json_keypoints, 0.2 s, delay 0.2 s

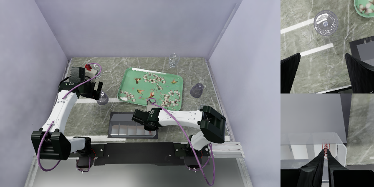R 128 -66 50, 40 -3 -92, -4 -100 2, 5. L 290 276 168, 54 -16 -83, -29 -96 -1, 86. Camera -178 6 948, 52 -1 -86, -1 -100 1
{"right": {"points": [80.7, -62.5, 160.1, 128.7, -53.5, 49.8, 127.8, -78.7, 50.3]}, "left": {"points": [225.1, 294.2, 267.2, 274.5, 224.7, 167.4, 305.8, 326.4, 168.8]}}

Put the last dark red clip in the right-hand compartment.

{"right": {"points": [79.7, -62.7, 166.8, 128.0, -47.3, 56.4, 126.7, -84.9, 57.0]}, "left": {"points": [225.4, 294.4, 267.2, 274.7, 224.7, 167.5, 306.1, 326.3, 168.7]}}
